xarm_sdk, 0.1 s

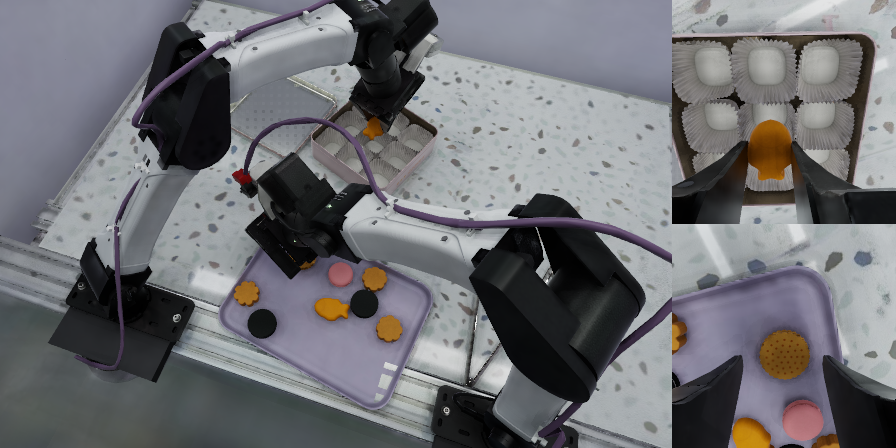R 167 76 51, 23 50 -84, 91 -41 0, 62. L 430 9 91, 38 -17 -91, -40 -91 0, 35. Camera -94 -78 718, 43 14 -89, 31 -95 0
right.set_servo_cartesian([167.4, 75.8, 51.4, 179.7, -33.4, 66.0])
right.set_gripper_position(609)
left.set_servo_cartesian([430.3, 9.3, 91.3, -179.8, -24.7, -23.9])
left.set_gripper_position(336)

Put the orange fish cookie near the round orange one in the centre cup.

right.set_servo_cartesian([166.5, 69.4, 24.9, 179.6, -32.6, 65.9])
right.set_gripper_position(611)
left.set_servo_cartesian([431.5, 10.6, 61.2, -179.7, -24.5, -23.5])
left.set_gripper_position(0)
